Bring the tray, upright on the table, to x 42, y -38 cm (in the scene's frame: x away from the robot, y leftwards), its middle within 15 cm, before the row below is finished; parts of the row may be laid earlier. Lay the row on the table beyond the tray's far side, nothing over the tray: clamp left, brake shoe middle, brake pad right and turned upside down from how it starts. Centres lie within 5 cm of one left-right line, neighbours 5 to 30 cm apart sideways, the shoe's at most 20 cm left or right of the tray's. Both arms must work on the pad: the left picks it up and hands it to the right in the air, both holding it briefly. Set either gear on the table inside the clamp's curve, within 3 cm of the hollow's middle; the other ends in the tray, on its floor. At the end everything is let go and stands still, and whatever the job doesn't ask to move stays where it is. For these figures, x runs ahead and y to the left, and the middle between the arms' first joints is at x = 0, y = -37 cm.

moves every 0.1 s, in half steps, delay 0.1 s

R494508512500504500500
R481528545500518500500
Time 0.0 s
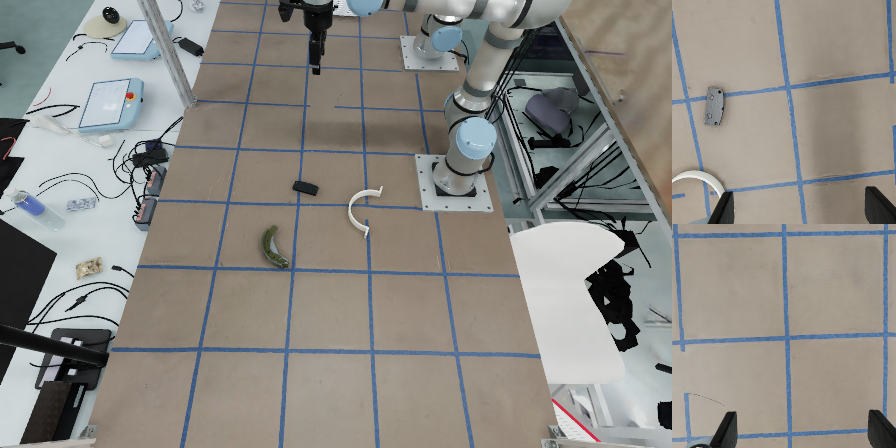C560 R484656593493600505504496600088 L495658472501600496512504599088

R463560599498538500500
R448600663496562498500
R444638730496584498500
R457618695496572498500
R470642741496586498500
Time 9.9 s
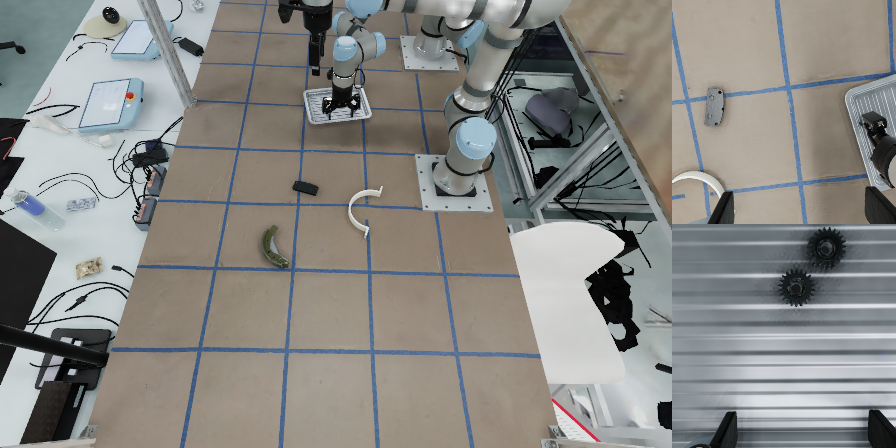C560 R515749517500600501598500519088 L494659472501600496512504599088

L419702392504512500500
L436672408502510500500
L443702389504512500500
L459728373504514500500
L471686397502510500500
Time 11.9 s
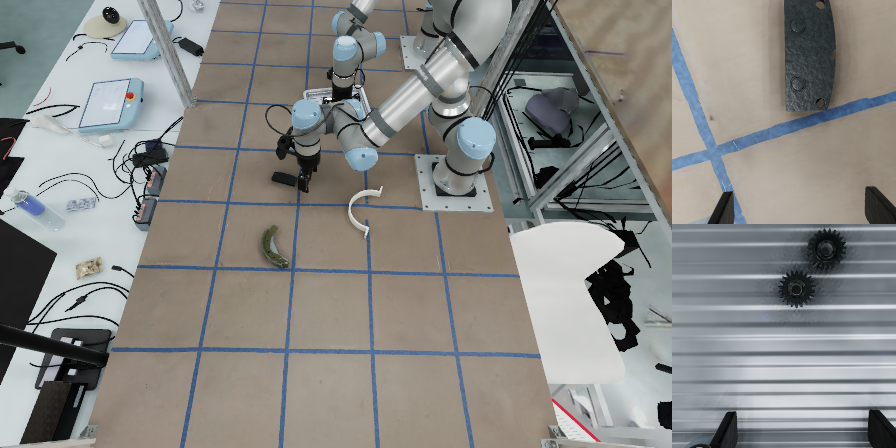C560 R515749517500600501598500519088 L488738429500600500529500596088

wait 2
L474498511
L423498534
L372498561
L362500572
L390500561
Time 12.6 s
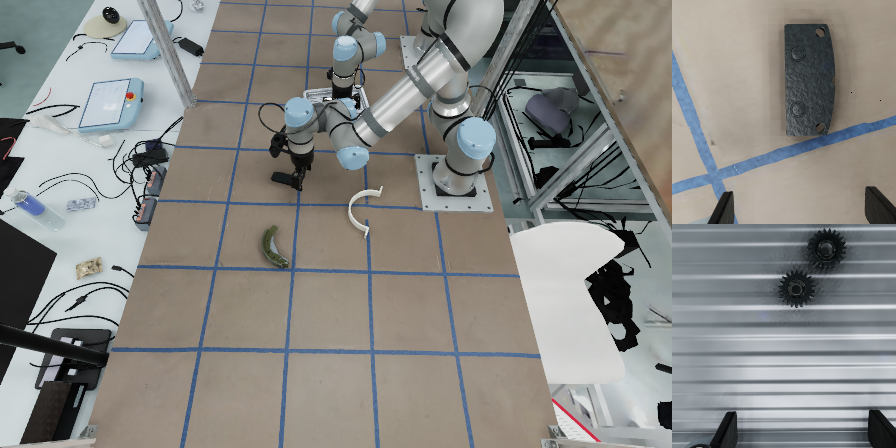C560 R515749517500600501598500519088 L480738431499600500529500596088

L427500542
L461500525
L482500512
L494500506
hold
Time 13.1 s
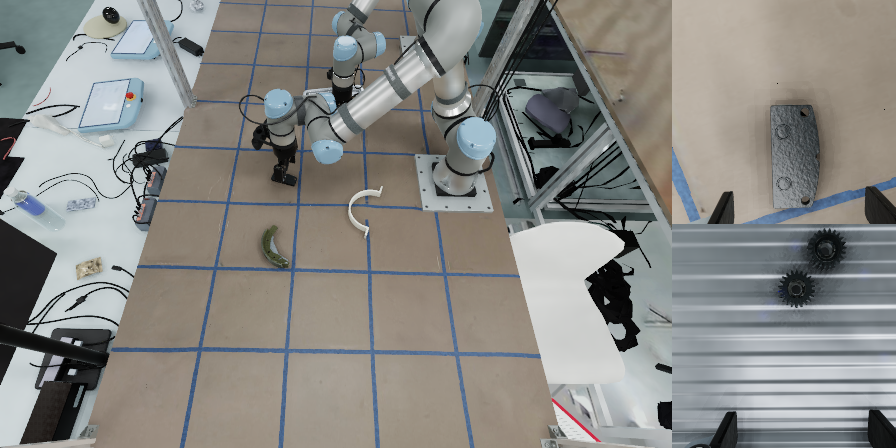C560 R515749517500600501598500519088 L468738438499600500529500596088

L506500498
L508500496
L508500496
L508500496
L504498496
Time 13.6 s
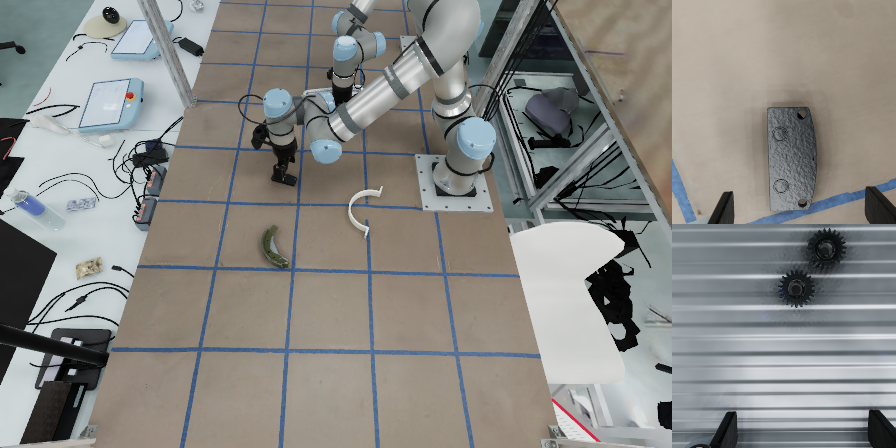C560 R515749517500600501598500519088 L469738438500600500529500596088

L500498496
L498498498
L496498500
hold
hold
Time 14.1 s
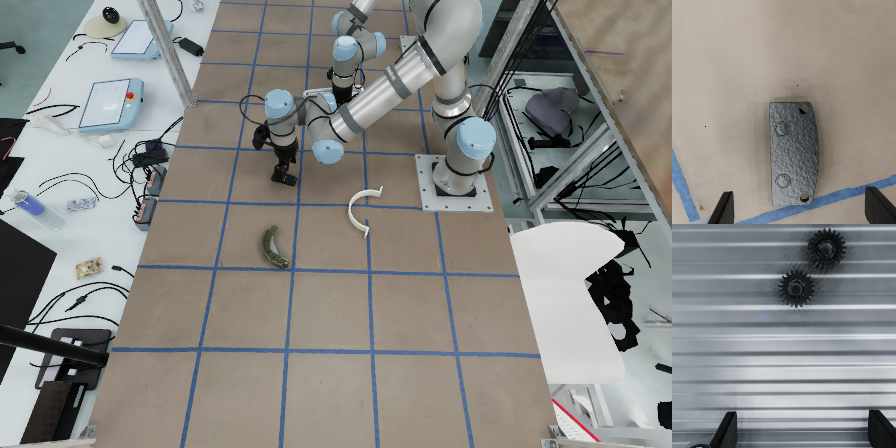C560 R515749517500600501598500519088 L469738438500600500529500596088

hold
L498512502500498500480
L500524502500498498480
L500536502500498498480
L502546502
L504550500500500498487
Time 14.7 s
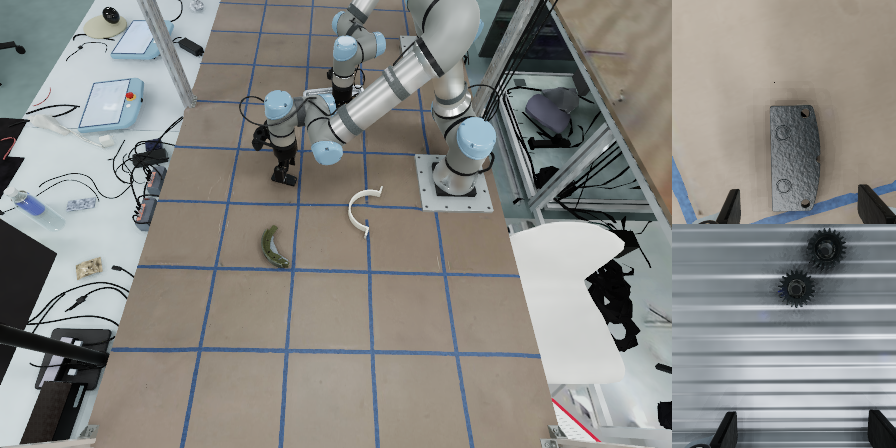C560 R515749517500600501598500519088 L468740438500600500528500596075

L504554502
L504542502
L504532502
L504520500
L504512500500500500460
